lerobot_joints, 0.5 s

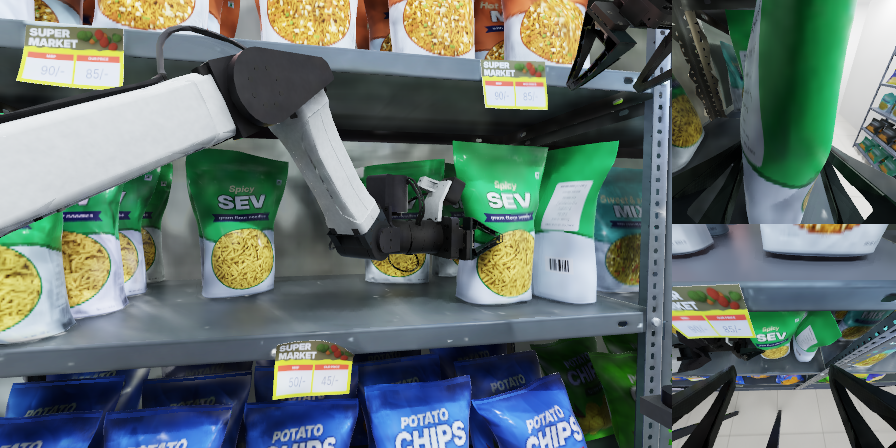R joints -41 39 65 -66 -33 -25, 190 -343 327, 85 -2 -53, -1 -100 2, 98. L joints -50 150 101 49 37 0, 353 -271 117, 6 -100 -1, -100 -6 0, 73. Camera -150 64 156, 99 -16 -3, -16 -99 0
{"right_j1.pos": -40.8, "right_j2.pos": 38.6, "right_j3.pos": 65.3, "right_j4.pos": -65.7, "right_j5.pos": -32.8, "right_j6.pos": -24.7, "right_grip.pos": 100, "left_j1.pos": -49.8, "left_j2.pos": 150.3, "left_j3.pos": 100.9, "left_j4.pos": 48.5, "left_j5.pos": 36.8, "left_j6.pos": 0.2, "left_grip.pos": 74}

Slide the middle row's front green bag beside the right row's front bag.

{"right_j1.pos": -40.8, "right_j2.pos": 38.6, "right_j3.pos": 65.3, "right_j4.pos": -65.7, "right_j5.pos": -32.8, "right_j6.pos": -24.7, "right_grip.pos": 100, "left_j1.pos": -51.9, "left_j2.pos": 160.7, "left_j3.pos": 120.1, "left_j4.pos": 42.0, "left_j5.pos": 48.8, "left_j6.pos": -1.8, "left_grip.pos": 69}
